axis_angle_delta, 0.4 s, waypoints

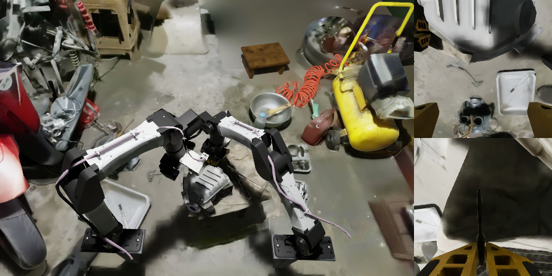R 333 -7 38, -13 10 -99, -48 -87 -3, 5. L 222 103 209, 5 -9 -99, -91 42 -9, 78. Camera -194 12 985, 56 0 -83, 3 -100 2

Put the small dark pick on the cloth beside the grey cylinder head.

right position: 0.2 0.3 -2.1; rotation: -0.71 0.50 -0.49 2.1; gripper: 0.0
left position: 0.0 0.0 0.0; gripper: 7.8
